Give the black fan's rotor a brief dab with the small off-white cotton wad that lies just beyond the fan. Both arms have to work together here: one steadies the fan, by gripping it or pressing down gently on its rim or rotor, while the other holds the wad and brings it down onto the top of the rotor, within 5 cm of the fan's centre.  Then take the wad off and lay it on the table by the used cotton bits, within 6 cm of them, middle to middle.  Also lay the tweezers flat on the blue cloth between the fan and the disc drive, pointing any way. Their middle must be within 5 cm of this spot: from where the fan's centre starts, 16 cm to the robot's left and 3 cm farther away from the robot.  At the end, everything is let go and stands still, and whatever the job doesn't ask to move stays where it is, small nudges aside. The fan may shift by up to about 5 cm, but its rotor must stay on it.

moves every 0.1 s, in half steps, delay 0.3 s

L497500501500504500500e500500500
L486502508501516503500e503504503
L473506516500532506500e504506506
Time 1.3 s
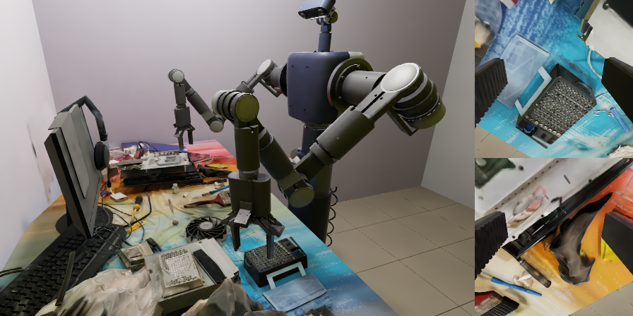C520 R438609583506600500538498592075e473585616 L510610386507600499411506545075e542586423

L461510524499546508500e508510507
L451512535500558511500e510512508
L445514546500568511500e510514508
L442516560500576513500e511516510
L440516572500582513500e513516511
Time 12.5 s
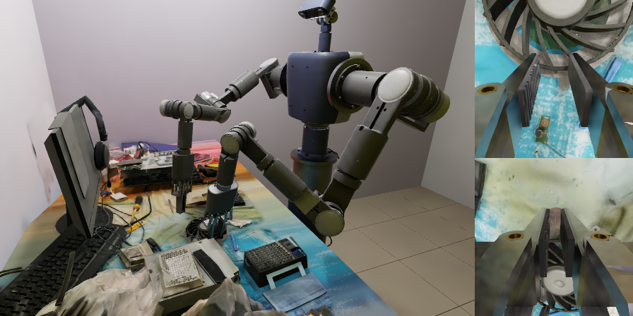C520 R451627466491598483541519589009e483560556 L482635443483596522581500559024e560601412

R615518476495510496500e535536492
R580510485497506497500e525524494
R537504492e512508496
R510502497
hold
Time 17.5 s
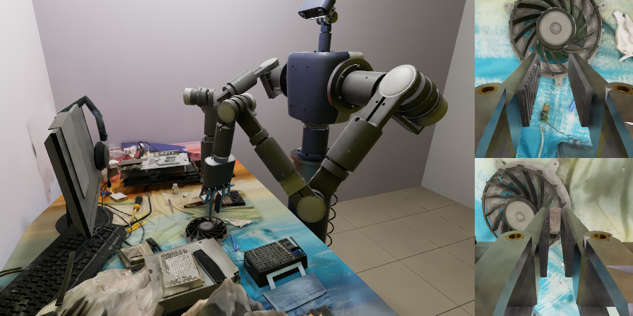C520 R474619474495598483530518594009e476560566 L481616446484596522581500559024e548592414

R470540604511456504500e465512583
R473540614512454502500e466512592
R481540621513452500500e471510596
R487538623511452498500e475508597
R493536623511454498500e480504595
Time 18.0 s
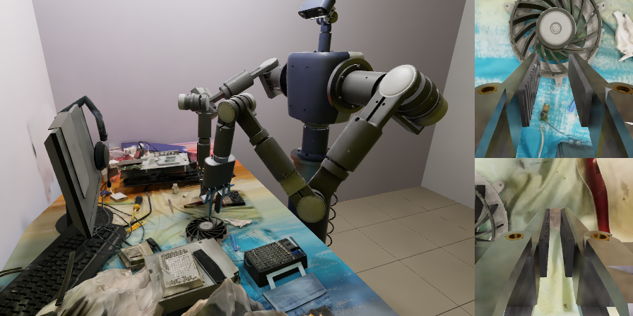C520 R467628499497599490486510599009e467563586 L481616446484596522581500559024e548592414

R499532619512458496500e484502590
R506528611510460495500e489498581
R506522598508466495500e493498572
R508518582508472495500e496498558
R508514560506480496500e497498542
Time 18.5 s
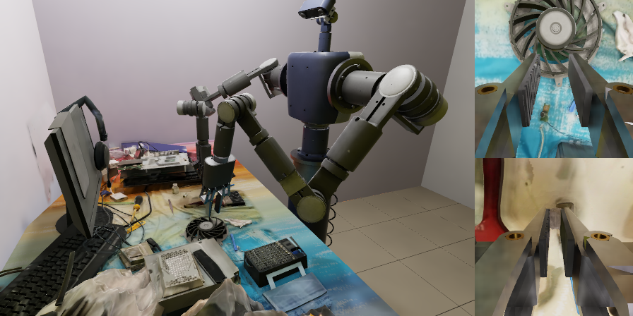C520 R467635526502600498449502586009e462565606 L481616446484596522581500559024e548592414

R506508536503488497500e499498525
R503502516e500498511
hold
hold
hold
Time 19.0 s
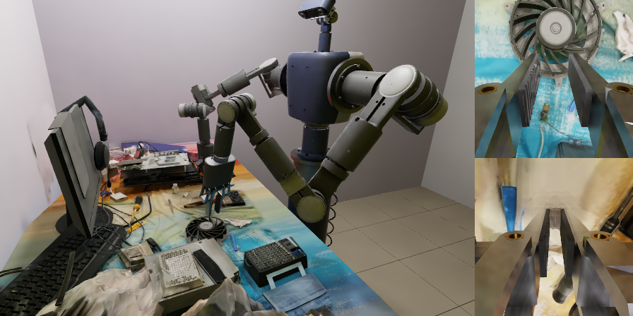C520 R469639541505600504433500574009e461564618 L481616446484596522581500559024e548592414

hold
L495500509502502501500e497498501
L479502528504508501500e490492503
L461506554506514502500e479482505
L446510578508518503500e469472508
L436512598512522502500e462464511
L430514610514524503500e457456514
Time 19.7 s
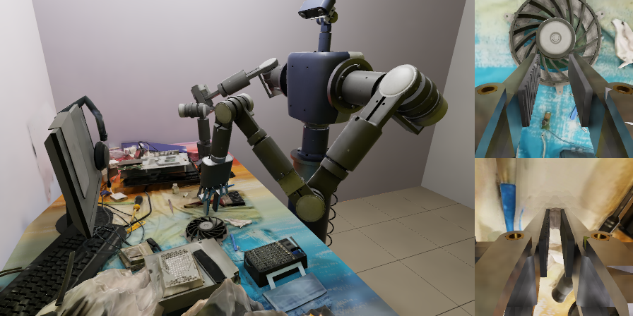C520 R469639541505600504433500574009e461564618 L477617452484595526583499555024e546590414

L426518614514522503500e453450517
L427520612514518503500e453444519
L429522602514514503500e453442519
L429524589511510504500e457440518
L428524569511506506500e461442520
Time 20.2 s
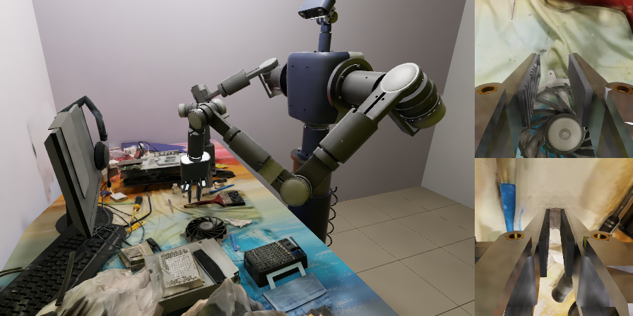C520 R469639542505600504433500574009e461564618 L460621477487591540592496539024e537581417

L430522551508502507500e465446519
L434518533506496507500e470450517
L444514520502496505500e477458515
L456510509500496506500e483468513
L473504505e491482507
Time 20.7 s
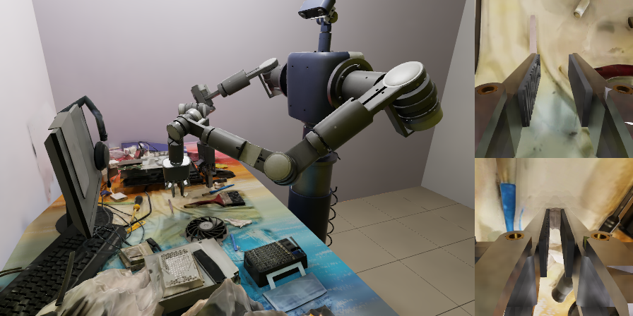C520 R469639542505600504433500574009e461564618 L440627498484585551594498533024e527567422

L490502498e497492503
hold
hold
hold
hold
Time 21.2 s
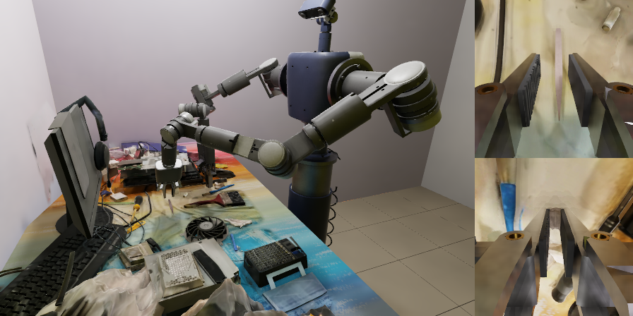C520 R469639542505600504433500574009e461564618 L434629499481584550594500535024e524562424

L502524505e502506501
L507566509e505516504
L510576508e507518505
L508544501e503510503
L503512499
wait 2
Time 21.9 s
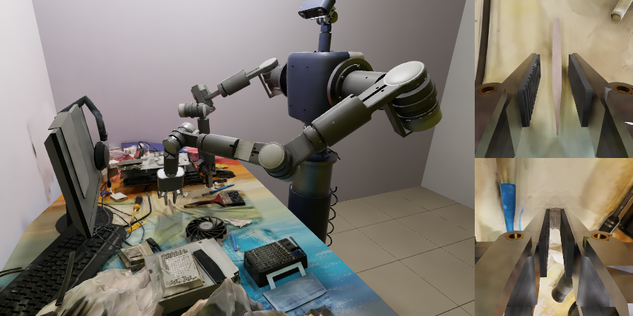C520 R469639542505600504433500574009e461564618 L434638501481584550594501535024e525563425

hold
R500502500
R500504500 L500502500
R500506500 L501504498
R500506500
R500506500 L500504500
R500506500
R500506500 L500502500
hold
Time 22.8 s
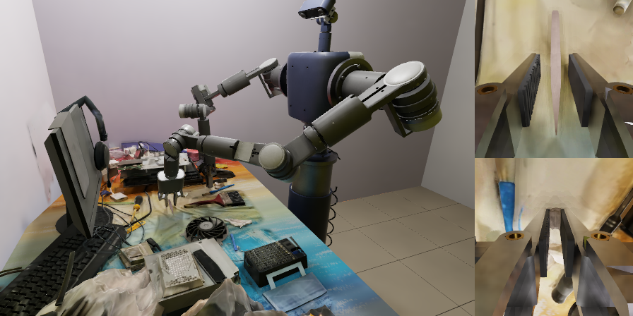C520 R469640542505600504432500574009e462565618 L434639500481584550594501535024e525563425

L500504500
Re496490500 L500506500
Re494488500 L502504501
L500504500
L500506500
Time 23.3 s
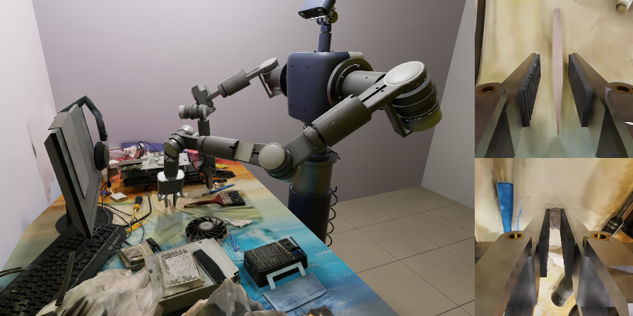C520 R470641542506600504432501574009e462565618 L434640500480584550594501535024e525564425

L500506500
L500506500
L499504502
L500500500
hold
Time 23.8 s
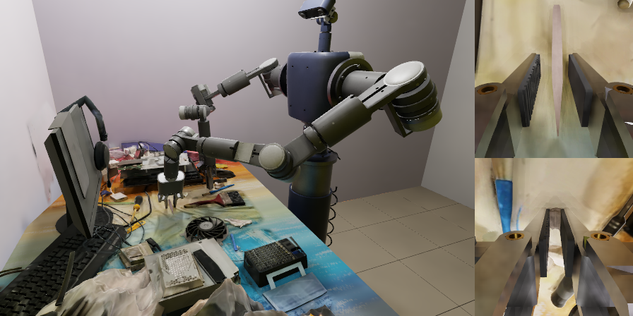C520 R470641542506600505432500573009e461564618 L434641500480584550594501535025e525564425

L500500500
L500498500
L501496498
hold
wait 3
R500500500500500500519 L500500500500500500494
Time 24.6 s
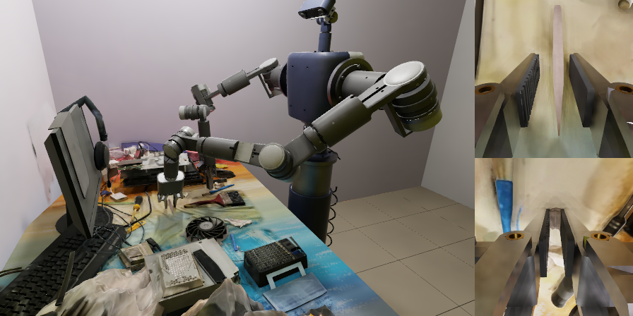C520 R470641542506600505432500574009e461564618 L434641500481584550594501535026e525564425

R500500500500500500519 L500498500500500500494
R500500500500500500515 L500498500500500500488
L500500500500500500489
L500500500500500500490
L500500500500500500494
L500500500500500500494
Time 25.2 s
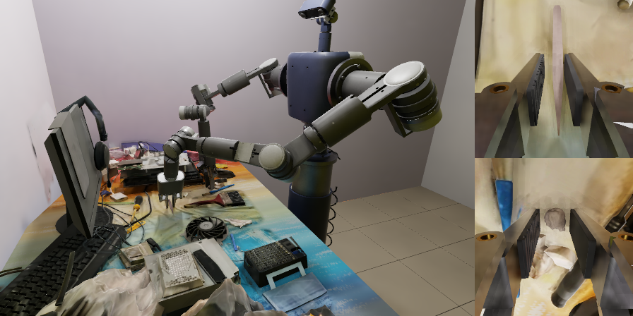C520 R470641542506600505432500574026e461564618 L434641500481584550594501535009e525564425

L500500500500500500495
R500464500 L503468499500500500495
R500428500 L504436495500500500504
R485406477 L512414473499484502500
R475400459 L520406452499468502500
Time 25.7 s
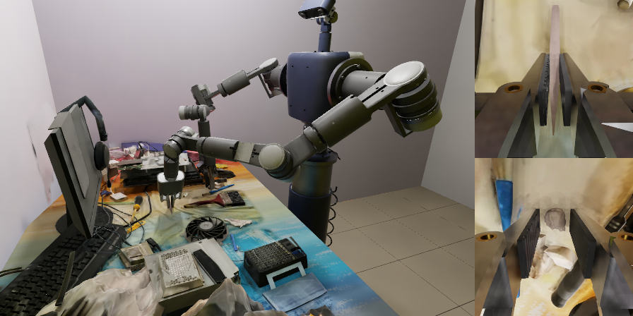C520 R470640542506600505432500574026e461563618 L434640500481584550594500535008e525564424

R482436468 L516448463499482502500
R494478487 L506488485e510516491
Le506514507
hold
hold
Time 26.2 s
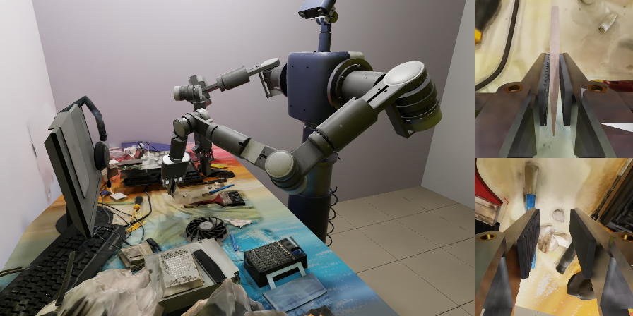C520 R466621537505600504433500574026e457554612 L437622494474584547588501548008e528564412

hold
L503502497e503504499
L510508489494496498500e506512500
L522516480489488496500e510520502
L531518473485482494500e515528499
L535520464482478496500e519534501
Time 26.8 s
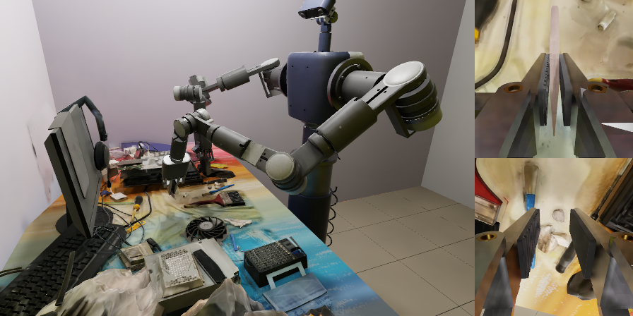C520 R466621537505600504433500574026e457554612 L438623493474585545587501549008e529567413

L536514456482472498500e523540500
L538508450483464500500e527544501
L535498445486458503500e530546500
L534488442489456507500e532546501
L532480442492454510500e532544501
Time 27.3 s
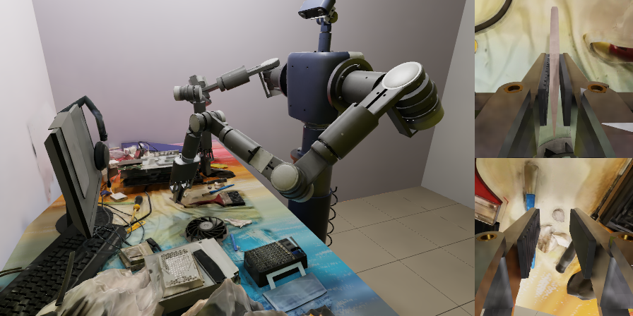C520 R466621537505600504433500574026e457554612 L446626481468592523572508569008e534575413

L532474448495456513500e531540503
L529472451500458513500e529534502
L526476458502464511500e525528503
L523480468501474509500e518522502
L515490482502486505500e512514502
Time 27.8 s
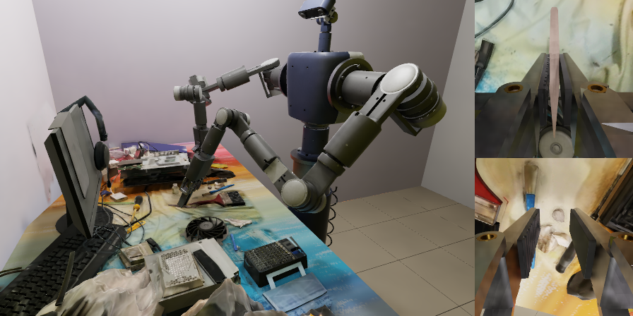C520 R466621537505600504433500574026e457554612 L454620466454589501535518592008e540584414

L507496494501494503500e506506500
hold
hold
hold
hold
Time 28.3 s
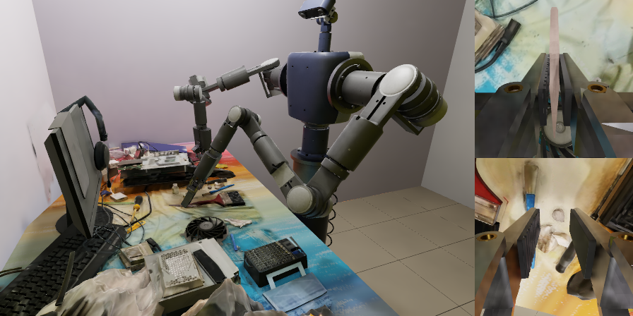C520 R466621537505600504433500574026e457554612 L457618461450587495523518596008e543588414

L502506490499494497500e501502503
L510520461495476496500e505508510
L526534431491454497500e512518519
L544540410486438497500e517526530
L559538402484430498500e519528535
L567530410482428502500e521526535
L571520424483434506500e520524533
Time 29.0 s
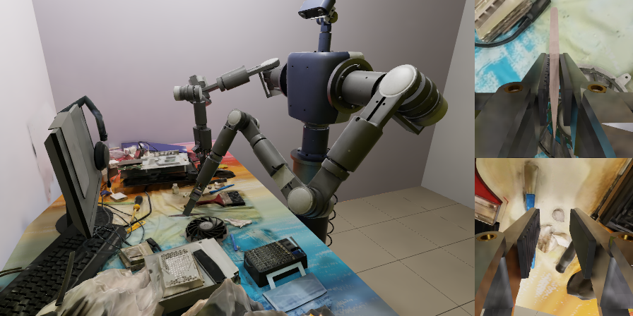C520 R466621537505600504433500574026e457554612 L461622450455587479498523597008e545590417

L561510444485450507500e518520526
L540504468490470505500e512512515
L516502491497490503500e504506506
hold
hold
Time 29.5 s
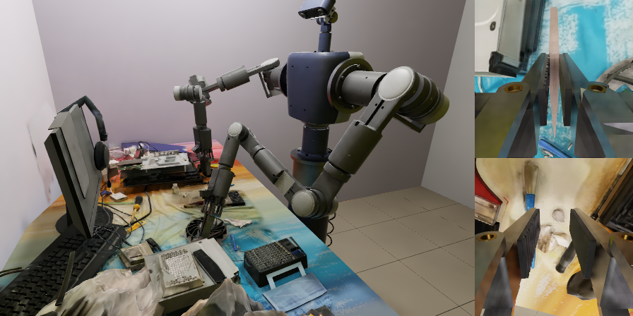C520 R466621537505600504433500574026e457554612 L477627428474579444444534575008e549596424

hold
hold
L499522491e508506495
L499562474e527518478
L504572467e531522473
L506542477e518512485
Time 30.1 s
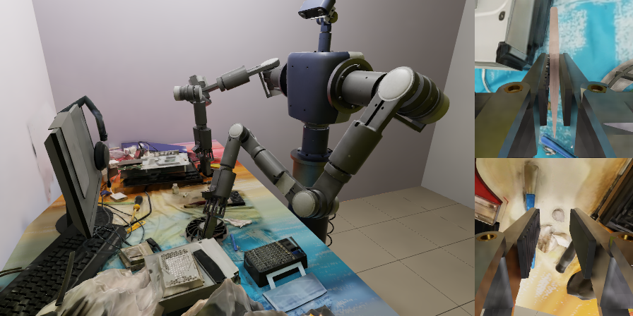C520 R466621537505600504433500574026e457554612 L477628428473579445444534575008e551597424

L505512491
hold
hold
hold
L500502500
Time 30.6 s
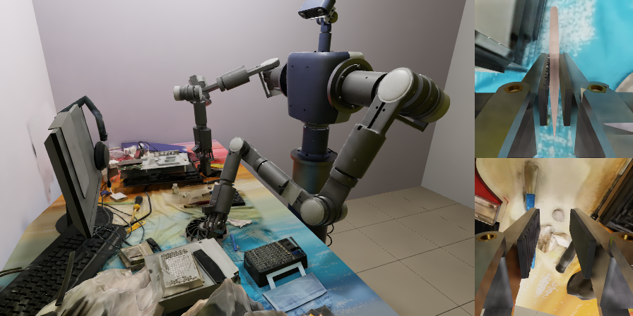C520 R466621537505600504433500574026e457554612 L477637424473579444444534575008e555600421

L500504500
L500504500e511512523
Le513514528
L502508505
L501506503
L500504500
L500504500e509508521
L500504500e510510525
L502508505
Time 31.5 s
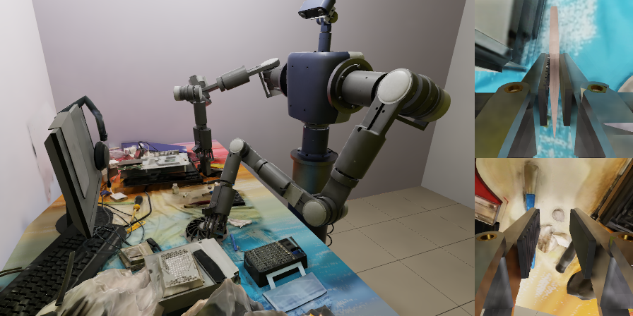C520 R466621537505600504433500574026e457554612 L477638424473578444443534575008e557602424

L501506503
L501504503
L499504502
L500504500
L500504500e506506517
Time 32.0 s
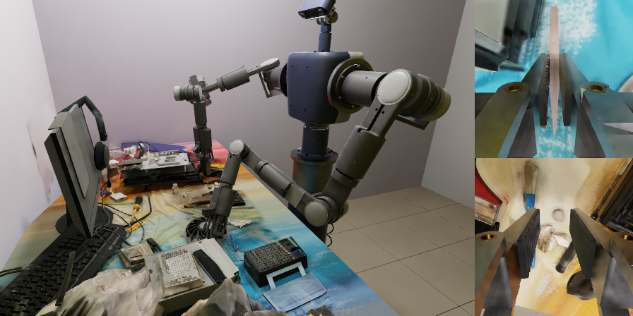C520 R466621537505600504433500574026e457554612 L478639424473578444443534575008e559604426

L500504500e506506517
L502508505
L500500500
L500500500
L500500500
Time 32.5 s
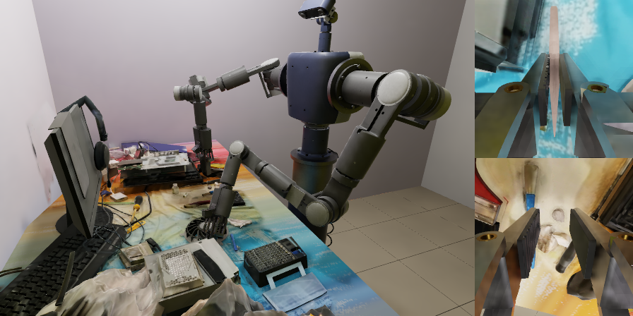C520 R466621537505600504433500574026e457554612 L477640423473578444443534575008e560605428

L500498500
L500496500
hold
L500498500500500500514
L500496500500500500510
L505472515500500500508
L510450529
L507430550
L501416560
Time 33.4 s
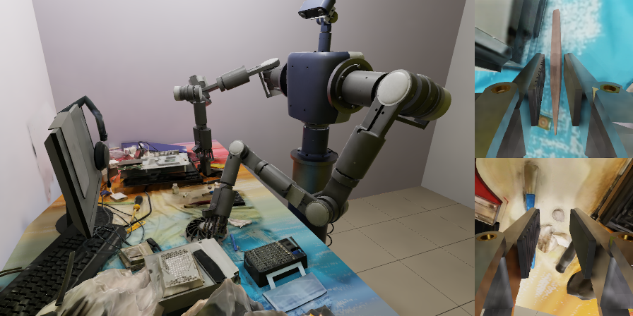C520 R466621537505600504433500574026e457554612 L478639423474578443443535574016e559604429

L496448541
L494482517
hold
hold
hold
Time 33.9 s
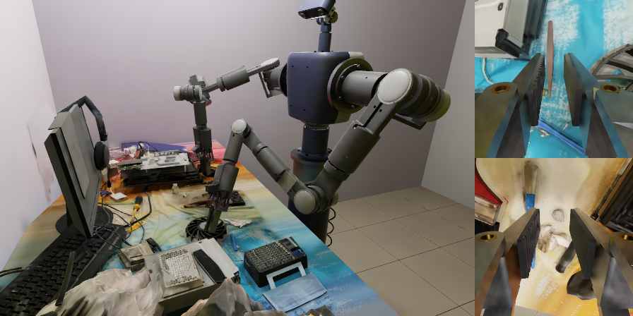C520 R466621537505600504433500574026e457554612 L480624434473579444443534575016e553600436

hold
hold
hold
hold
hold
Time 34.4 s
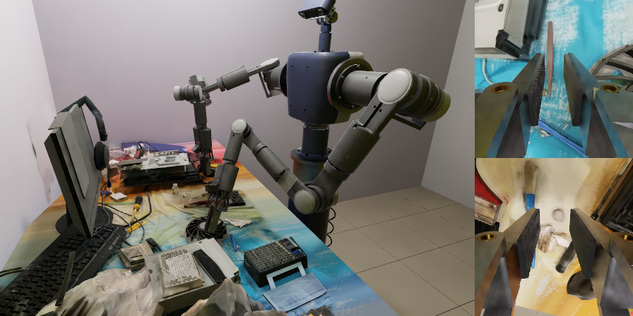C520 R466621537505600504433500574026e457554612 L479624434473579444443534575016e553600436

hold
hold
hold
hold
hold
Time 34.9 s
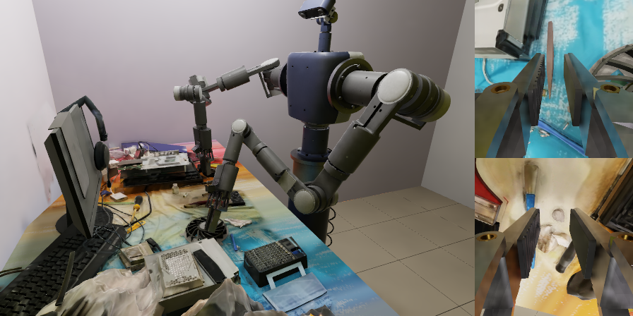C520 R466621537505600504433500574026e457554612 L479624434473579444443534575016e553600436

done
